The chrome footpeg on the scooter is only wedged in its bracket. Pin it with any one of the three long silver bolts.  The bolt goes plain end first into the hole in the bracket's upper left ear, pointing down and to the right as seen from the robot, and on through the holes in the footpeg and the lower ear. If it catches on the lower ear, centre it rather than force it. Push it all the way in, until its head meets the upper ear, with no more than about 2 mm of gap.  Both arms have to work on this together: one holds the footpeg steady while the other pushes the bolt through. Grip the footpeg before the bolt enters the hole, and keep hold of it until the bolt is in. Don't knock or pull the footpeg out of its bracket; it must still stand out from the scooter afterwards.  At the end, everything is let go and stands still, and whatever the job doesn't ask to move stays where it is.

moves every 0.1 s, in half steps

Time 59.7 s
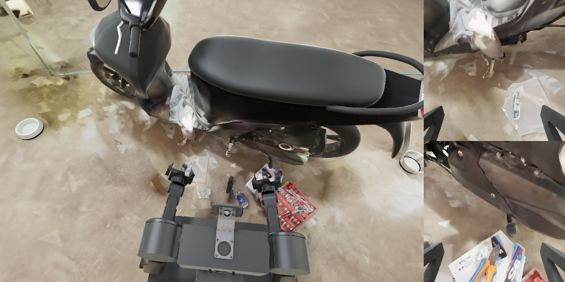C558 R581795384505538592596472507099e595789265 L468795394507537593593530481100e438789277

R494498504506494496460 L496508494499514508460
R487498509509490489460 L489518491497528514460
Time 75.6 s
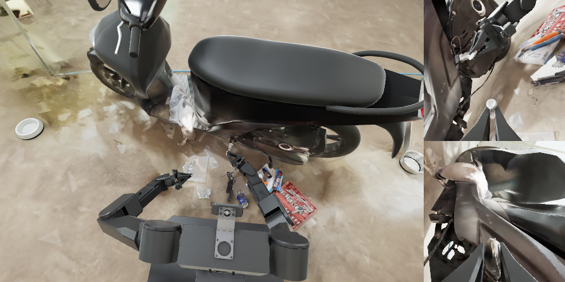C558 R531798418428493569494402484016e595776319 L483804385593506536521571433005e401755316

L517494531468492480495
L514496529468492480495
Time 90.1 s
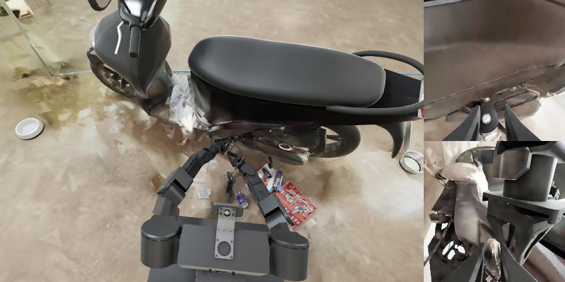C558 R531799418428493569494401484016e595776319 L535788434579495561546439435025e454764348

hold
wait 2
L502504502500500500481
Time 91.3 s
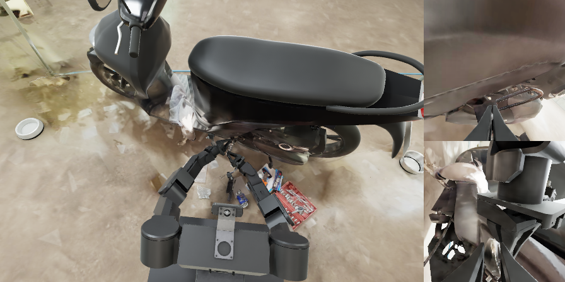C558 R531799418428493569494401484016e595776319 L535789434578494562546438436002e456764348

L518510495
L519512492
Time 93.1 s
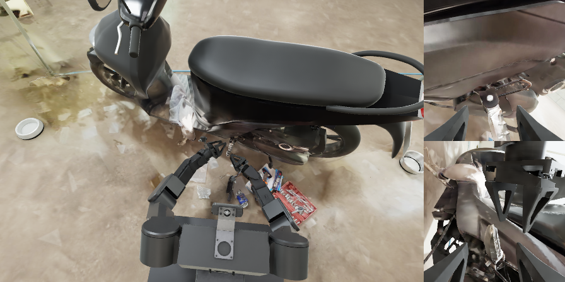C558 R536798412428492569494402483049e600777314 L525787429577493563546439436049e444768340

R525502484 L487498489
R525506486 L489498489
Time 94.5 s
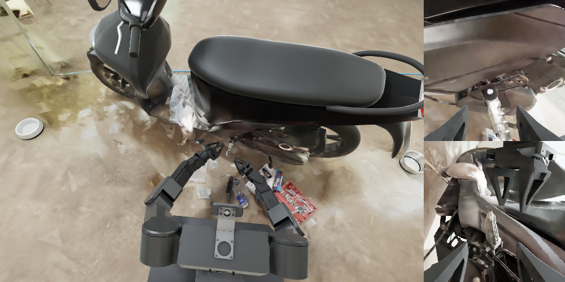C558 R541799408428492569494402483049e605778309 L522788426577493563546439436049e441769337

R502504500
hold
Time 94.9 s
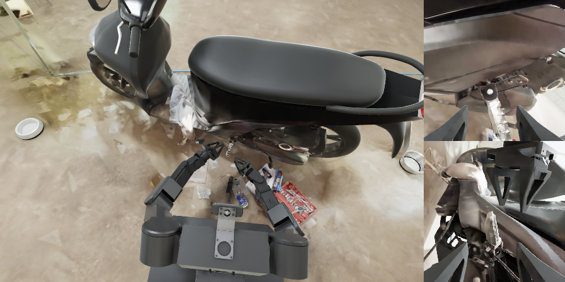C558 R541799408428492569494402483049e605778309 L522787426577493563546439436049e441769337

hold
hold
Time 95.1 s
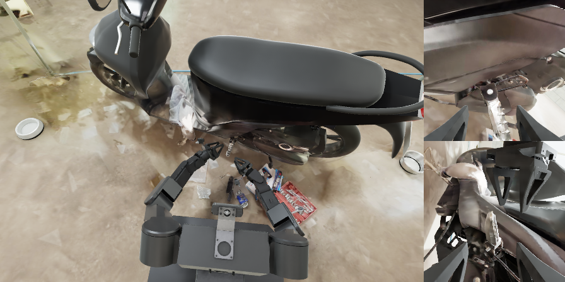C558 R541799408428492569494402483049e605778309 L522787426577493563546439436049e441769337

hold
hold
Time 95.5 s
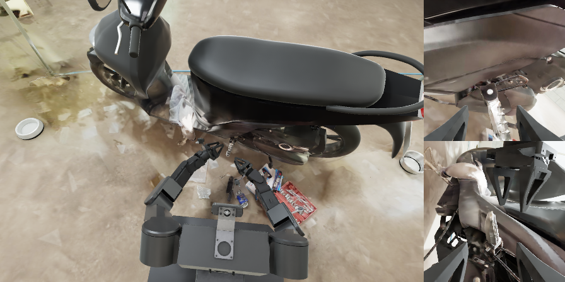C558 R541799408428492569494402483049e605778309 L522787426577493563546439436049e441769337

hold
hold
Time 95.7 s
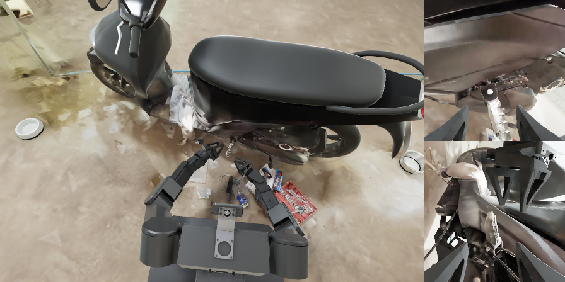C558 R541799408428492569494402483049e605778309 L522787426577493563546439436049e441769337

done
